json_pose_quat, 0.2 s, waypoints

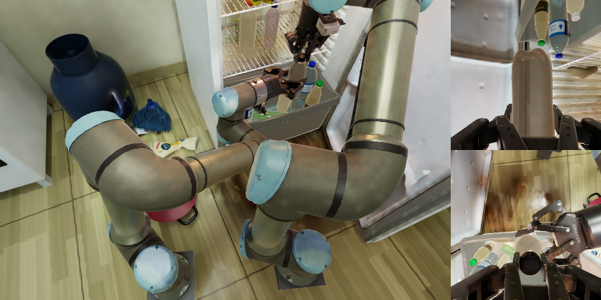R 509 -264 665, 5 1 -100, -18 98 1, 31. L 511 -268 585, 50 -84 -21, 86 51 0, 55. Camera -127 22 1187, 53 -3 -85, -10 -99 -2
{"right": {"position": [0.509, -0.264, 0.665], "rotation": [0.023, -0.089, 0.996, 0.005], "gripper": 0.031}, "left": {"position": [0.511, -0.268, 0.585], "rotation": [0.545, 0.386, 0.676, -0.312], "gripper": 0.055}}

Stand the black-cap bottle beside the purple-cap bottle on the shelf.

{"right": {"position": [0.508, -0.263, 0.667], "rotation": [0.023, -0.085, 0.996, 0.006], "gripper": 0.046}, "left": {"gripper": 0.016}}
